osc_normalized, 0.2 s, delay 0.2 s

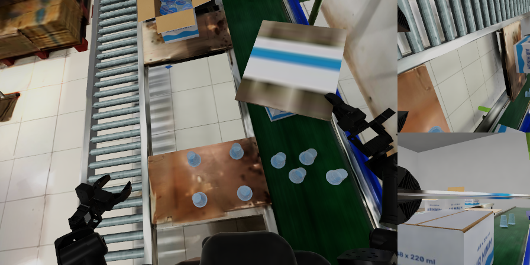R 571 -417 211, 91 41 -1, -1 0 -100, 7. L 368 443 185, 76 -31 -56, -37 -93 1, 94. Camera 160 -2 1032, 38 12 -92, -9 -98 -16

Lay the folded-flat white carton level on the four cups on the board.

[-0.022, 0.033, -0.015, -0.006, 0.007, 0.015, 1.00, 0.000, 0.000, 0.000, 0.000, 0.000, 0.000, -1.00]
